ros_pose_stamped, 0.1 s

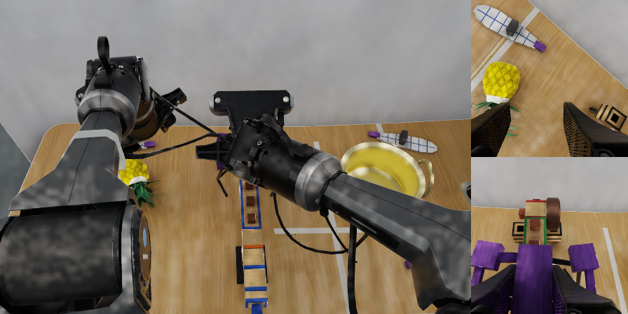R 338 20 171, 65 0 -76, 2 -100 1, 31. L 377 201 161, 41 5 -91, 59 -78 22, 49. Camera -51 43 661, 60 0 -80, 0 -100 0
right_pose: {position: {x: 0.3382, y: 0.0201, z: 0.1710}, orientation: {x: 0.937, y: 0.009, z: 0.348, w: 0.004}}
right_gripper: {position: 0.0314}
left_pose: {position: {x: 0.3766, y: 0.2012, z: 0.1611}, orientation: {x: 0.920, y: 0.329, z: 0.207, w: 0.046}}
left_gripper: {position: 0.0494}

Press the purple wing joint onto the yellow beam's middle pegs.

right_pose: {position: {x: 0.3390, y: 0.0233, z: 0.1700}, orientation: {x: 0.937, y: 0.015, z: 0.348, w: -0.001}}
right_gripper: {position: 0.0180}
left_pose: {position: {x: 0.3766, y: 0.2011, z: 0.1611}, orientation: {x: 0.920, y: 0.329, z: 0.207, w: 0.046}}
left_gripper: {position: 0.0504}
